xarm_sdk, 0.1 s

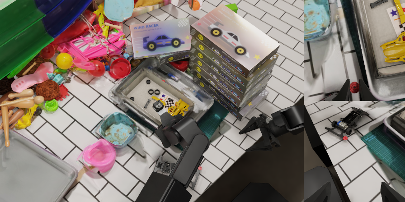R 263 -78 108, 41 71 -57, 87 -50 0, 59. L 471 89 94, 51 -2 -86, -7 -100 -1, 11. Camera 122 459 1151, 38 -34 -86, -67 -74 0
right.set_servo_cartesian([263.1, -78.1, 108.2, -180.0, -55.1, 59.9])
right.set_gripper_position(503)
left.set_servo_cartesian([471.5, 89.3, 93.6, -179.2, -30.4, -4.2])
left.set_gripper_position(94)

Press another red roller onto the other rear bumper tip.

right.set_servo_cartesian([263.4, -77.9, 108.4, -180.0, -55.2, 59.9])
right.set_gripper_position(511)
left.set_servo_cartesian([429.0, 96.6, 94.8, -179.2, -30.4, -8.7])
left.set_gripper_position(0)
